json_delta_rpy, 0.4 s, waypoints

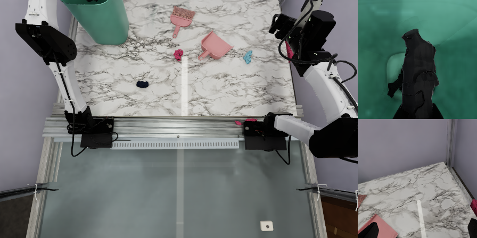R 374 -402 252, 93 -3 -36, -11 -97 -22, 94. L 517 355 237, 45 -7 -89, -7 -100 4, 25. Camera -150 2 812, 23 0 -97, 1 -100 1

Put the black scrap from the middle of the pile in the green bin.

{"right": {"position": {"x": 0.1, "y": 0.2, "z": 0.5}, "rotation": {"roll": 0.0, "pitch": -0.1, "yaw": 0.0}}, "left": {"position": {"x": -6.8, "y": 12.8, "z": -79.6}, "rotation": {"roll": 1.5, "pitch": 11.8, "yaw": 1.1}, "grip": 0.23}}
